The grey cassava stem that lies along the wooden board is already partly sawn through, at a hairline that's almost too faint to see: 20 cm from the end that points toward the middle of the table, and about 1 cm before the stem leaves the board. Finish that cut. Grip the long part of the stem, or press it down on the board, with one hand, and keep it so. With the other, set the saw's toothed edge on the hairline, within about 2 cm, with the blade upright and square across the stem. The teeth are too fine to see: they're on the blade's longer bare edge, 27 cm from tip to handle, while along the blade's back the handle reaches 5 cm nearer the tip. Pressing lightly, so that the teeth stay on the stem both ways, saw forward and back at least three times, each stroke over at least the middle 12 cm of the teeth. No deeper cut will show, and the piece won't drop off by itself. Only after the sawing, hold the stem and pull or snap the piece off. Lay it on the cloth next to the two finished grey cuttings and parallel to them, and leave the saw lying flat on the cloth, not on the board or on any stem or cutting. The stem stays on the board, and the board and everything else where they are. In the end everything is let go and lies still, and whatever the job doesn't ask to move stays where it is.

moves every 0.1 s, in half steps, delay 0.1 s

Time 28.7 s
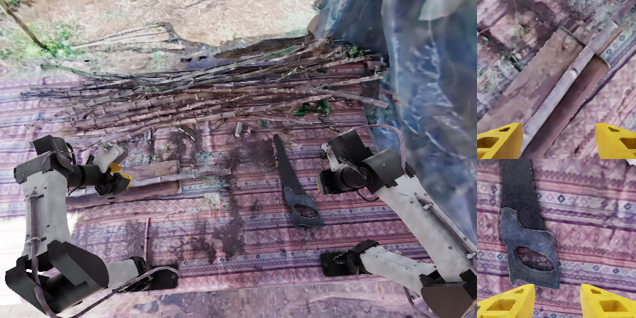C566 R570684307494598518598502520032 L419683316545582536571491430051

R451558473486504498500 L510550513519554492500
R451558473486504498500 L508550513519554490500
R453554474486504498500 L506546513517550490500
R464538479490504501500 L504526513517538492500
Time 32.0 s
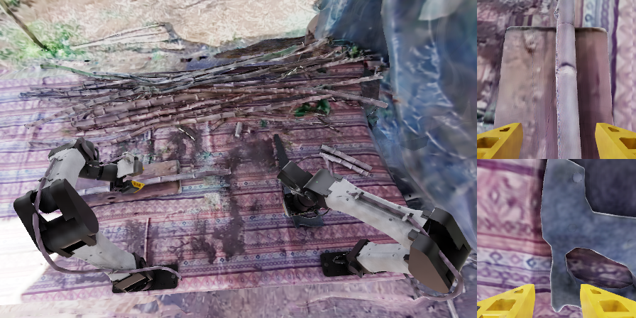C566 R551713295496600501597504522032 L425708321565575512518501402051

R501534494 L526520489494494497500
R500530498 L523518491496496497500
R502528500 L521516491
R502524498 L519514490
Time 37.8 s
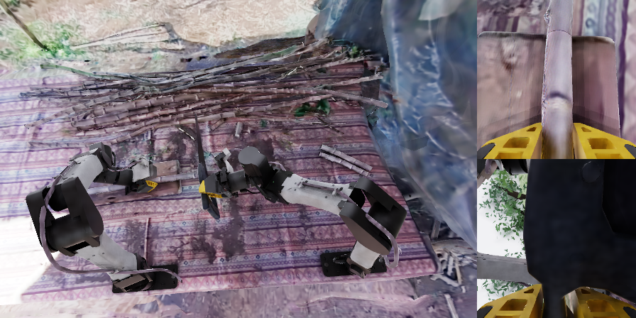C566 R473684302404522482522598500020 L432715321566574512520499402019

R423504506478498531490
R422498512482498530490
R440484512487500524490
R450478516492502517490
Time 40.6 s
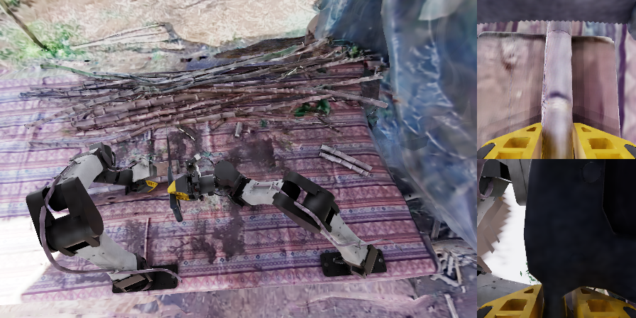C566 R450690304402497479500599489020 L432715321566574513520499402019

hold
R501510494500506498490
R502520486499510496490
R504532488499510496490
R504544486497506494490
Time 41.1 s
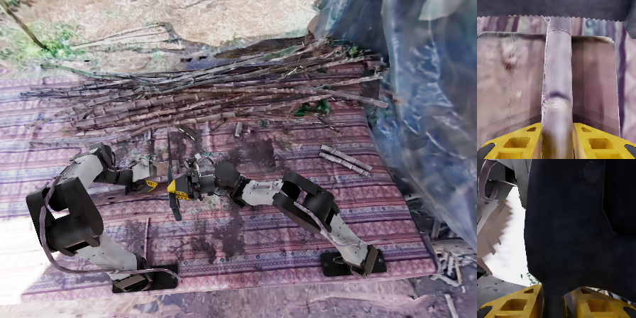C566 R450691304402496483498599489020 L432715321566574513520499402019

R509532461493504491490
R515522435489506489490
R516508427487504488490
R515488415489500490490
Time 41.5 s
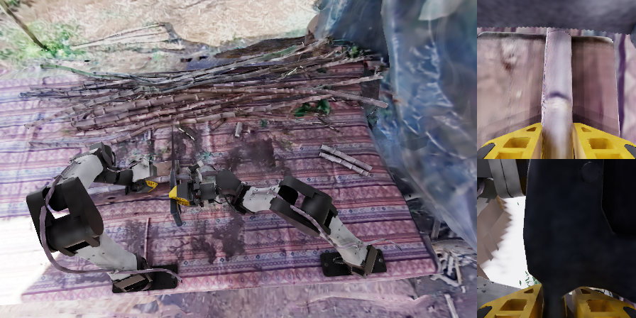C566 R450694300401498486500599488020 L432715320566574512520499402019

R518488410489500490490
R519488416491500491490
R520488412491500491490
R522490410493500491490
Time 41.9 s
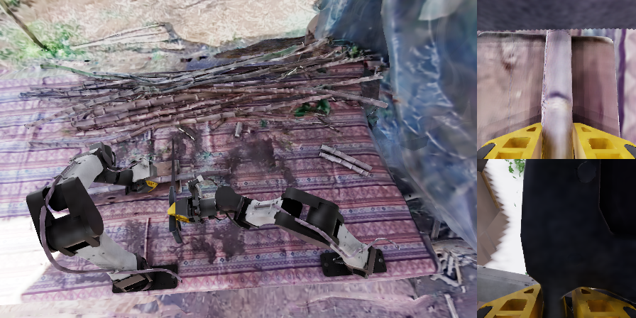C566 R452693285401501485503599486020 L432715320566574512520499402019

R522488412493500491490
R524490412495500491490
R524490412495498493490
R525492417497498494490
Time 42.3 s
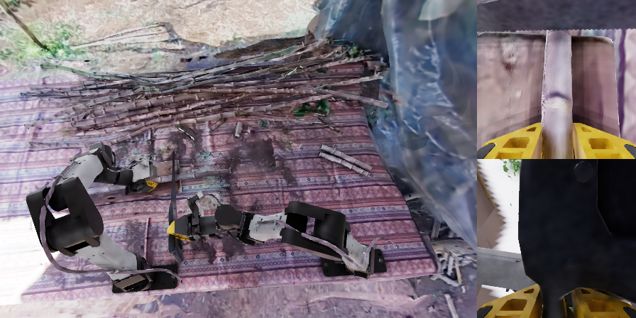C566 R453692272401504484506599485020 L432715320566574512520499402019

R518496474497498496490
R510502530496498497490
R504506563496496499490
R499508585
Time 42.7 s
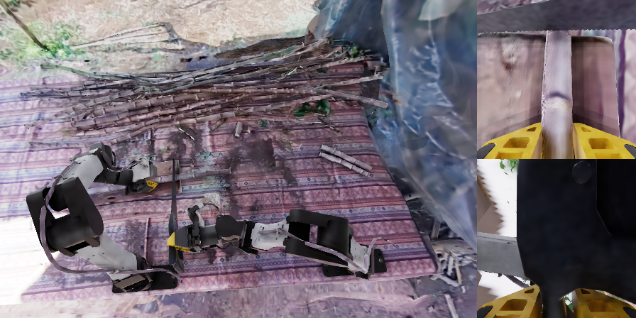C566 R454692268402504483507599484019 L432715320566574512520499402019

R495514586498496500490
R495514570498492500490
R494514564500492502490
R493514566500492502490
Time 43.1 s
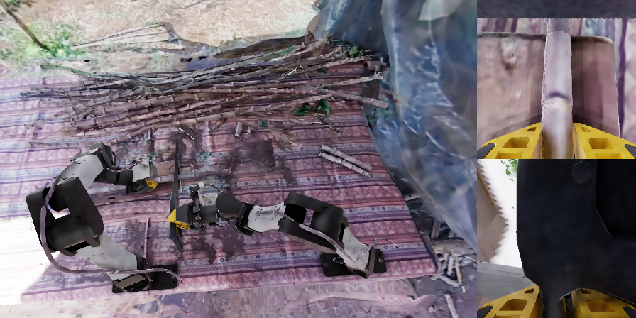C566 R452693286401502486504599483019 L432715320566574512520499402019

R494516564502492502490
R495512570502494502490
R496508572503496504490
R498506562
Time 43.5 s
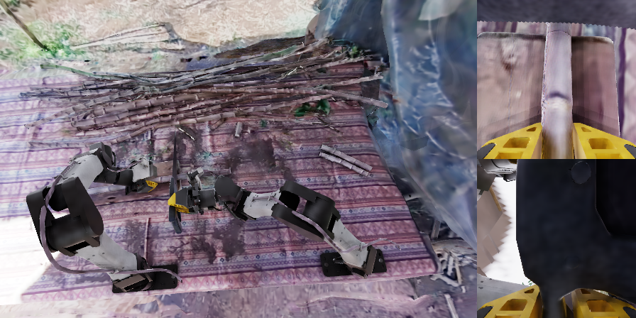C566 R450694299401499486501599485019 L432715321566574512520499402019

R505500505500496500490
R509492449499496496490
R512488421497496494490
R515484399495496491490
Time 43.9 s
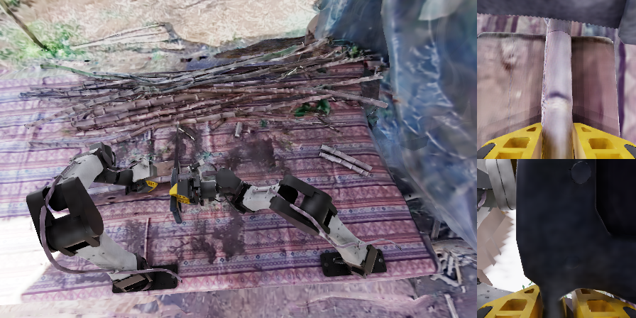C566 R451695300401499488500599486019 L432715321566574512520499402019

R516482393495496491490
R518484410495498491490
R519484416495500493490
R523482418495502493490
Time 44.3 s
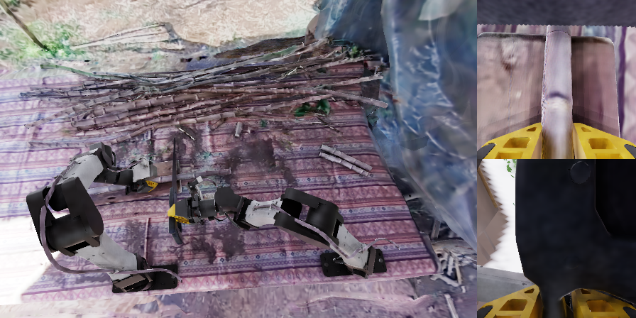C566 R451694286401502484504599485019 L432715321566574512520499402019

R523484418495502493490
R524484412497500494490
R524486412497500494490
R525486419497500496490
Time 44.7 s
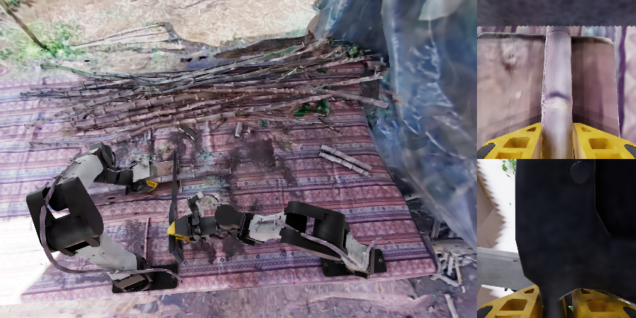C566 R453693272401504484507599484019 L432715321566574512520499402019

R517492478496498497490
R509498536
R503504567
R499506587498498500490
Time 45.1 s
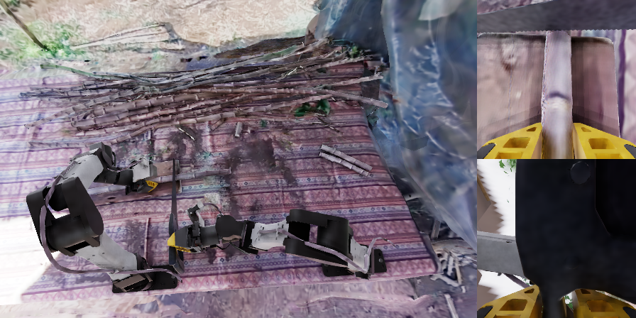C566 R454692270401504484507598484019 L432715321566574512520499402019

R493512586498496502490
R495516570500492500490
R494516564500492502490
R493512566502492502490
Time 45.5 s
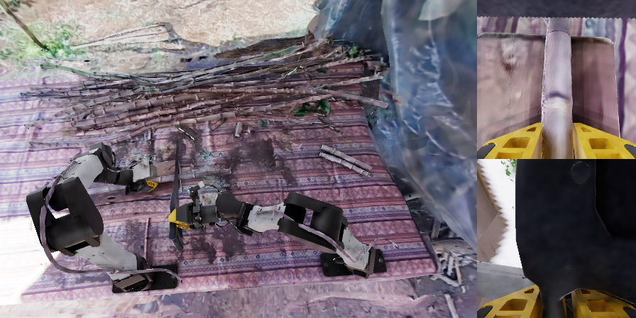C566 R452693284401502486505599483019 L432715321566574512520499402019

R494514564502492502490
R497510570501494504490
R496508572503496504490
R496506560
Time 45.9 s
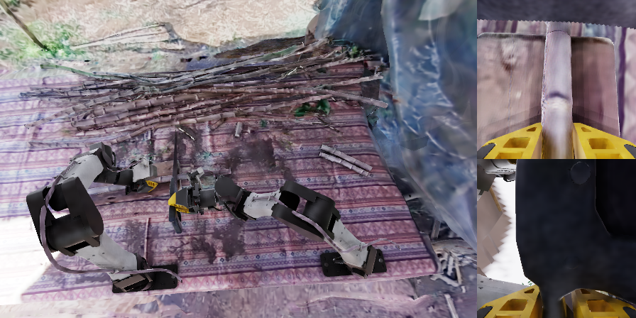C566 R450694299401499486501599485019 L432715321566574512520499402019

R503498504500496500490
R509490449499496496490
R512490423497496494490
R515484401495496491490
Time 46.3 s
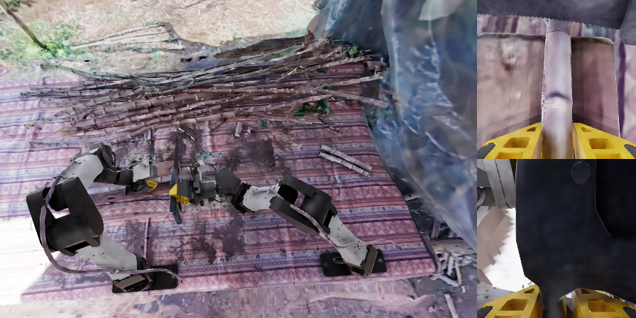C566 R450695302401498488500599486019 L432715321566574512520499402019

R518482395495496491490
R518482408495498493490
R519482414495500493490
R523484416495502493490
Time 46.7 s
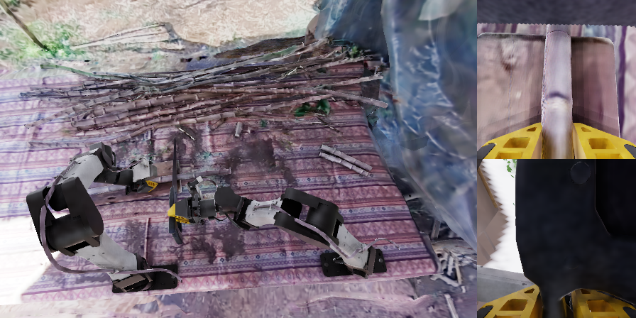C566 R452694284401502485504599485019 L432715321566574512520499402019

R523482418495502493490
R523484414497500494490
R523484414497500494490
R525486421497498494490
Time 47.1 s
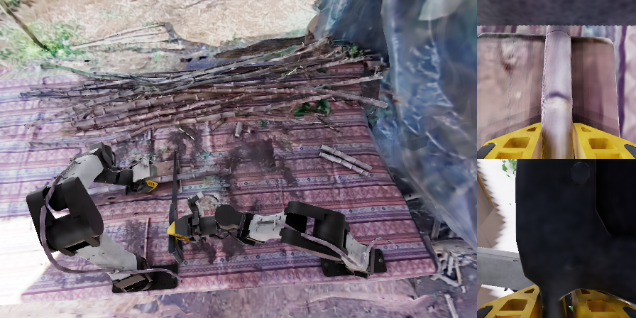C566 R453693270401504484507599485019 L432715321566574512520499402019

R517492478
R510500534496498499490
R503504567
R499508587
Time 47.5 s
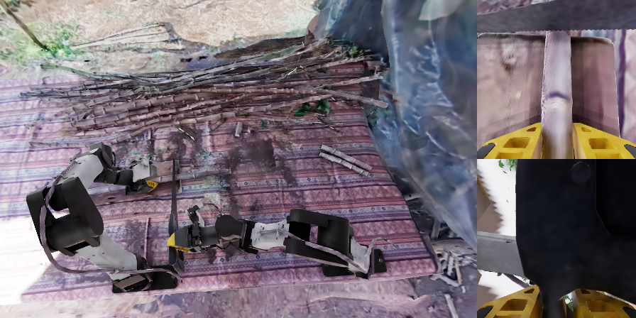C566 R454692268402505482508598484019 L432715321566574512520499402019

R493512586498498502490
R493514570500494502490
R494514564500492502490
R495514568502492502490
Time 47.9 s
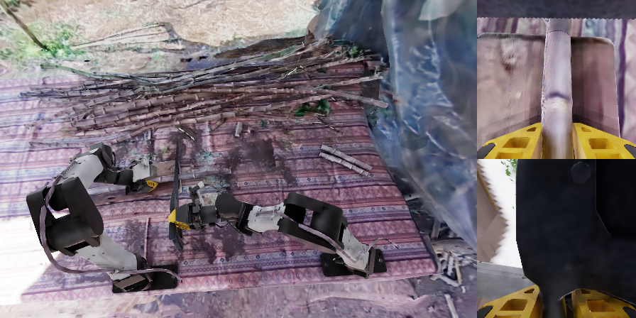C566 R452693285401502486504599483019 L432715321566574512520499402019

R495514566502492502490
R497512570502494502490
R497508570503496504490
R496504560503496504490
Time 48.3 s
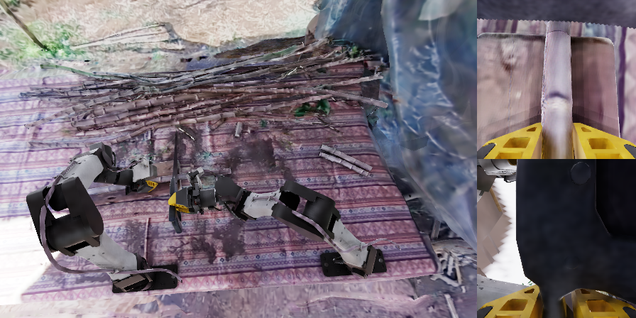C566 R450694299401499486501599485019 L432715321566574512520499402019

R503500504500496500490
R509492451497496496490
R512488423495496493490
R515484399495496491490
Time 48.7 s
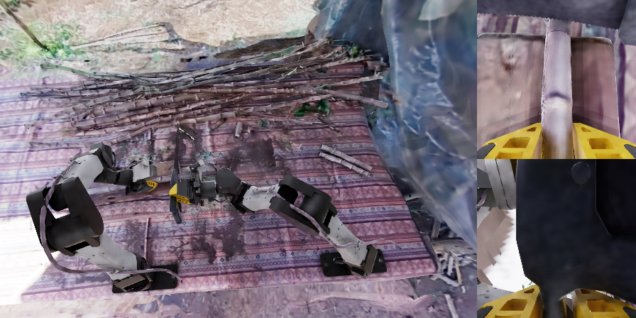C566 R451695300401498488500599486019 L432715321566574512520499402019

R518482393495496491490
R518484408495498491490
R519484416495500493490
R523484418495502493490
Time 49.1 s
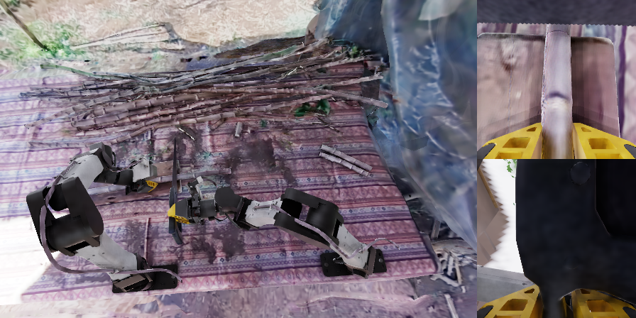C566 R452694284401502485504599485019 L432715321566574512520499402019

R523484418495502493490
R524484412497500494490
R524486412497498494490
R525486419497498494490
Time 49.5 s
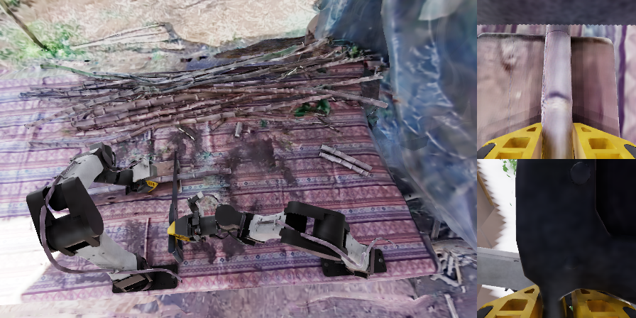C566 R453693270401504484507599485019 L432715321566574512520499402019

R517492478
R510500534496500497490
R503504567496498499490
R498506589
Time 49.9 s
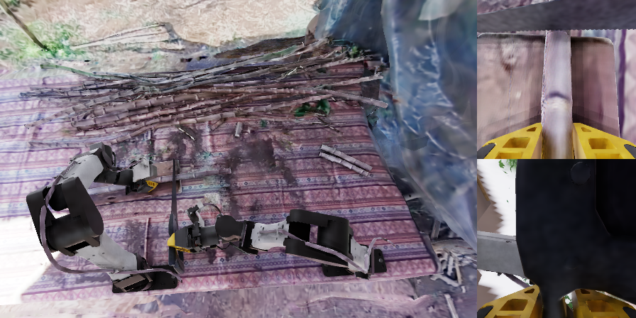C566 R454692270401504483507598484019 L432715321566574512520499402018

R493512586500496502490
R495514570500494502490
R494514564502492502490
R494514562502492502490
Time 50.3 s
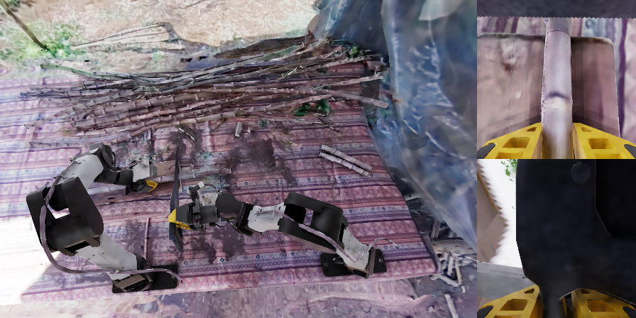C566 R452693285401502486504599483019 L432715321566574512520499402018

R496514560500492502490
R499512540500492500490
R500508530500494500490
R499506524500494500490
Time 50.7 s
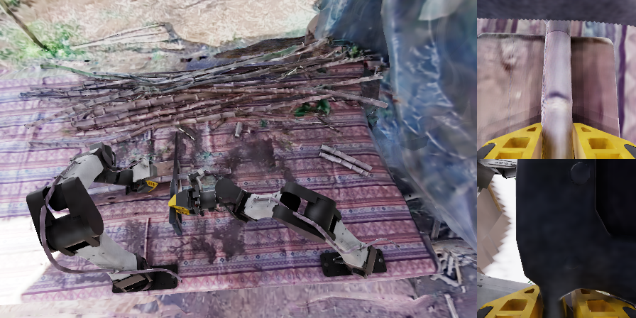C566 R451694295401500486502599484019 L432715321566574512520499402018

R499506526
R501506526500496500490
R503504523
R502506518
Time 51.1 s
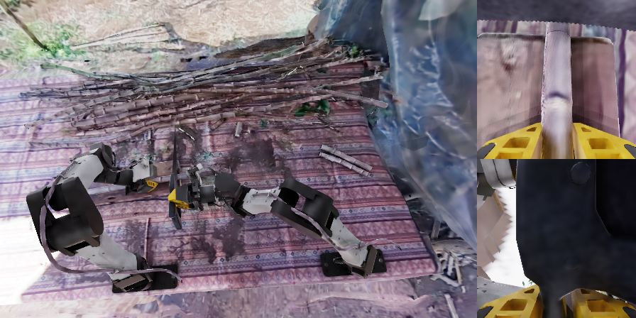C566 R450694299401499485501599485019 L432715321566574512520499402018

R502504514500496500490
R500504514
R502504516502498500490
R502504512
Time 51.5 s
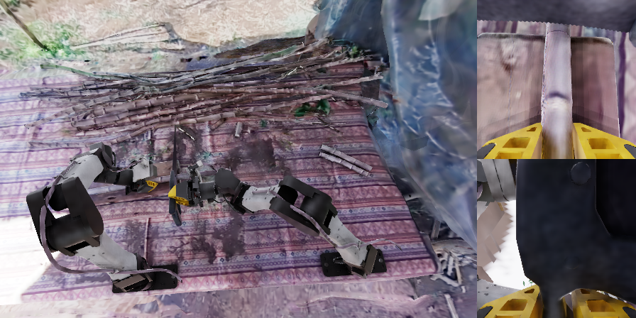C566 R450694302401498485500599485019 L432715321566574512520499402018

R503502506
R502502502
hold
hold
R504502501
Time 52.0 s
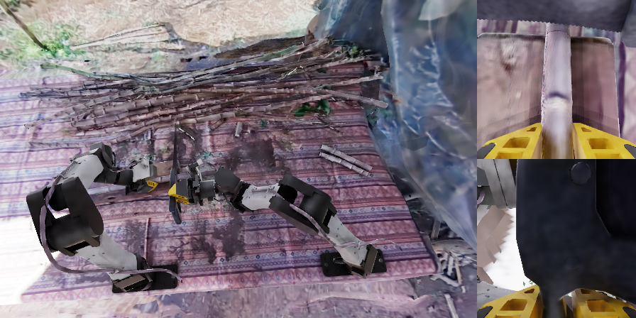C566 R450695303401498486500599485019 L432715321566574512520499402018

R504502501
hold
hold
hold
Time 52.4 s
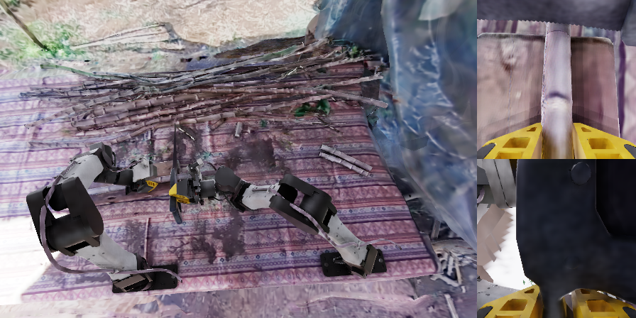C566 R450695303401498485500599485019 L432715321566574512520499402018

hold
R498492498500496500490
R497484496500494500490
R497496496500494500490
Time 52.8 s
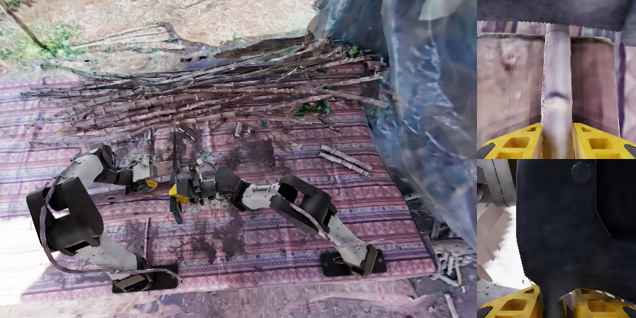C566 R450695303401498484501599486019 L432715321566574512520499402018

R497508494502494502490
R502500466496496499490
R506494440493500495490
R511490435489502494490
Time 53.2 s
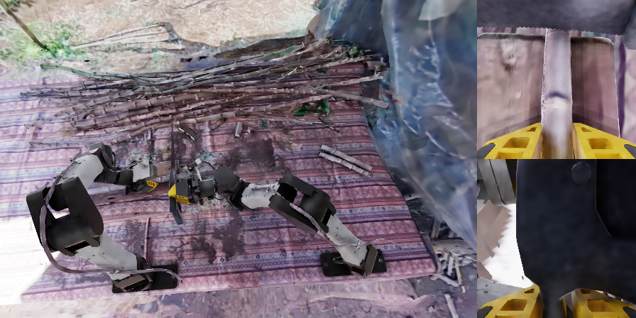C566 R450695302402498482501599487019 L432715321566574512520499402018

R512486413487500492490
R513484403487500492490
R515484405487500490490
R517484405489502490490
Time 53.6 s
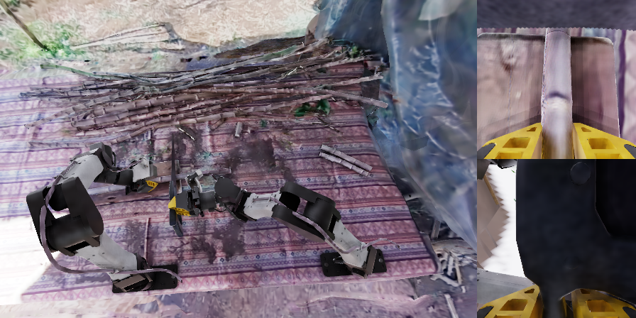C566 R451694289402501481504599485019 L432715321566574512520499402018

R518484408489502492490
R518484410491502493490
R518486410491502495490
R521486404491500495490
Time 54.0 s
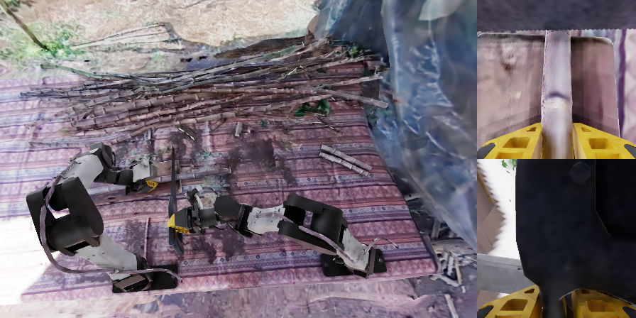C566 R452693277402504481507599484019 L432715321566574512520499402018

R522486408491498495490
R515492464490496497490
R508498519490496499490
R501502551490494499490
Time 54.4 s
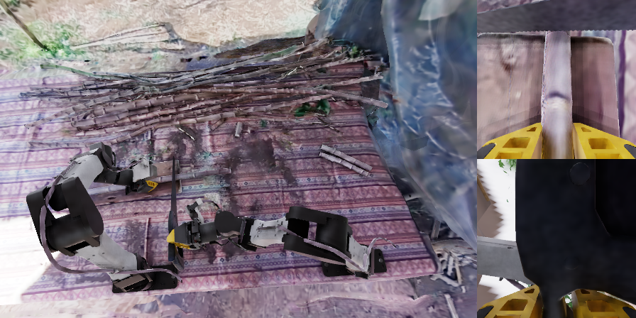C566 R453693268402505481508598484019 L432715321566574512520499402018

R497506568492494501490
R492512578494496501490
R493516570494496501490
R491514567496496501490
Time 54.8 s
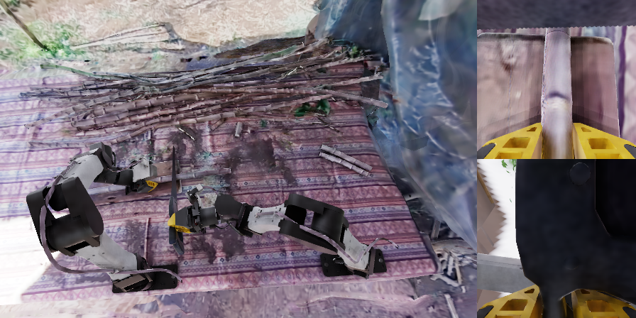C566 R452693281402503481506598483019 L432715321566574512520499402018

R491516567496496503490
R491516565496496503490
R493512568497498504490
R495510572497498504490
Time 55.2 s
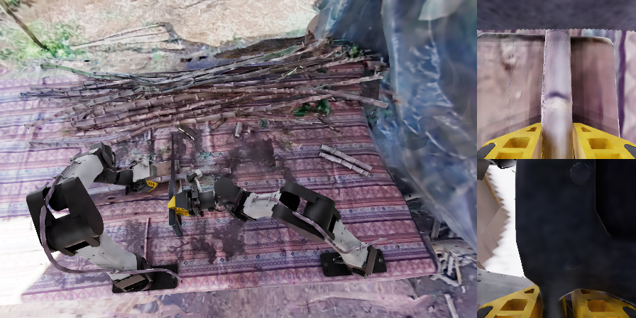C566 R450694296402499481502599484019 L432715321566574512520499402018

R494508562497500504490
R501500506496500499490
R507494448493500495490
R509490420491500493490
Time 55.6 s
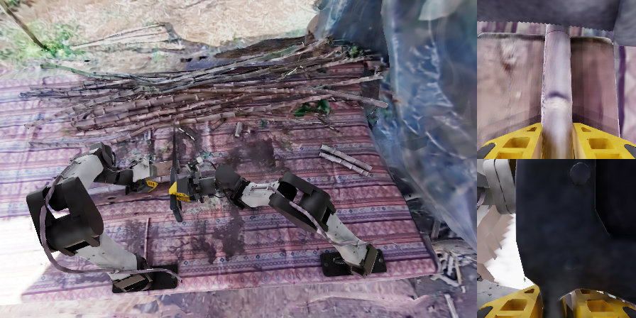C566 R450695304401497483500599485019 L432715321566574512520499402018

R511486399489498490490
R512484393489498490490
R515484405489500490490
R516484409491502493490
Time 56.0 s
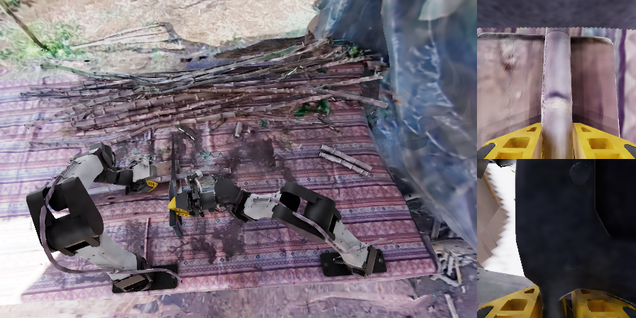C566 R451694288402501481504599484019 L432715321566574512520499402018

R518484410491504493490
R518486410491504493490
R518486410491502495490
R520486408491500495490
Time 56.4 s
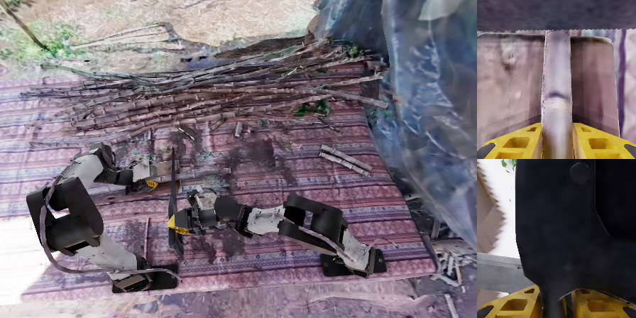C566 R452693275402504481507599484019 L432715321566574512520499402018

R522486412491498495490
R515492466490498497490
R508498519490496499490
R503502551490494499490
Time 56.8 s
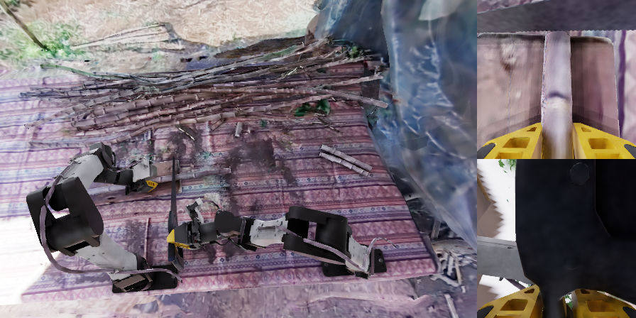C566 R453693268402505481508598484019 L432715321566574512520499402018

R497506570492494501490
R492512578494496501490
R491514569494496501490
R491514565496496501490
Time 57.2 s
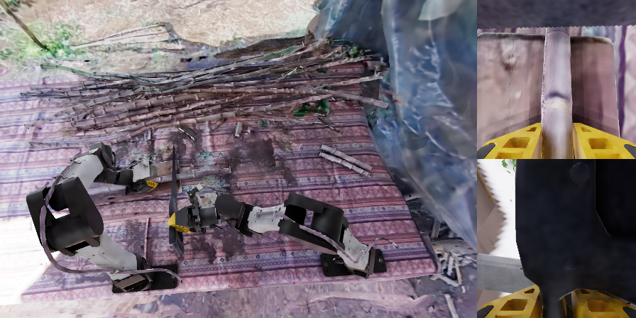C566 R452693283402502481506598483019 L432715321566574512520499402018

R491516567496496501490
R493516566496496501490
R493512570497498504490
R493510572499500506490
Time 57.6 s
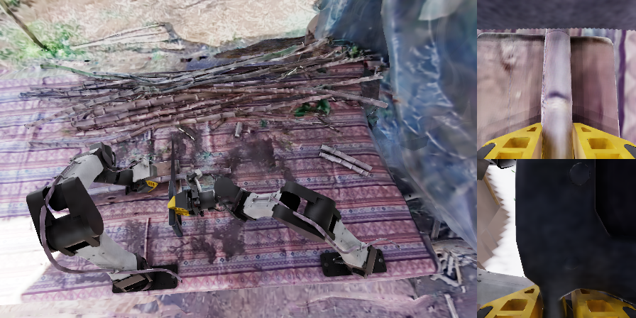C566 R450694296402499481502599484019 L432715321566574512520499402018

R494508560
R501500504496500499490
R507492450493500495490
R508490424491500493490
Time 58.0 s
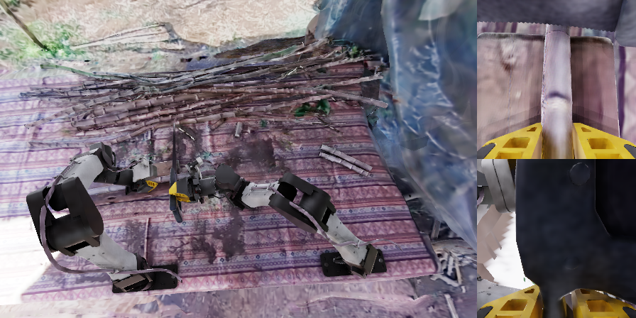C566 R450695304401498483500599485019 L432715321566574512520499402018

R511486401489498490490
R512484393489498490490
R515484403489500492490
R516484407491502493490
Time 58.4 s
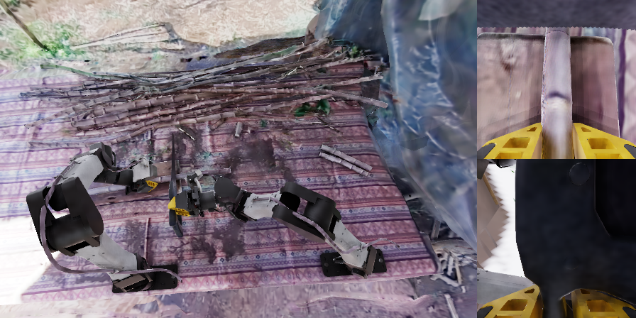C566 R451694288402501481504599484019 L432715321566574512520499402018

R518486410491504493490
R518484412491502493490
R518486408491502493490
R522486408491500495490
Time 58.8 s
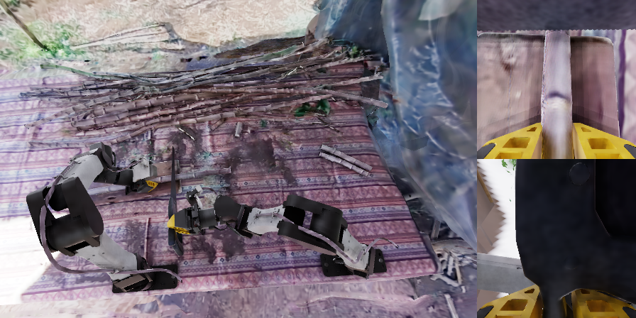C566 R452693276402504481507599484019 L432715321566574512520499402018

R522486410491498495490
R514492468490498497490
R507498521490496499490
R503502551490494499490
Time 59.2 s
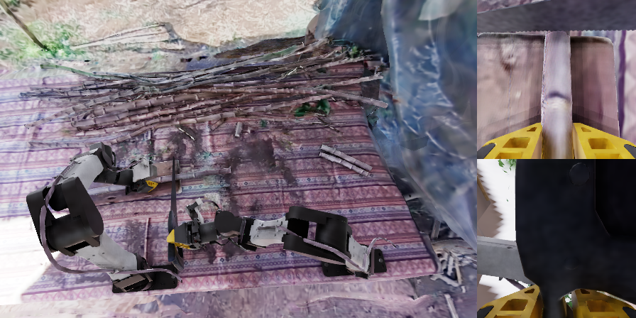C566 R453693268402505481508598484019 L432715321566574512520499402018

R497506570492494501490
R492512578494496501490
R491514569494496501490
R491514565496496501490
